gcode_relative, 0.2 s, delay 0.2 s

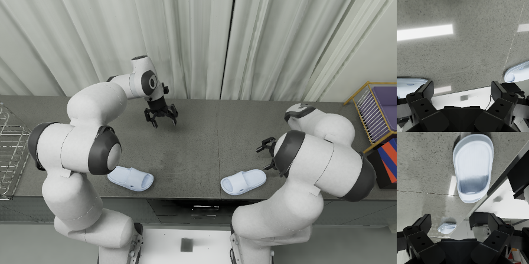R 318 -345 154, -19 71 -68, -97 -22 4, 84. L 462 101 224, -37 -24 -90, 0 -97 26, 85. Camera -149 -36 1182, 51 -2 -86, -1 -100 1

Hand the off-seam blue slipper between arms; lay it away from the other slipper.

T1 G91 G1 X-0.1 Y0.2 Z-0.5 A0.0 B0.0 C0.0 S84.6
T2 G91 G1 X0.0 Y0.0 Z0.0 A0.0 B0.0 C0.0 S84.8
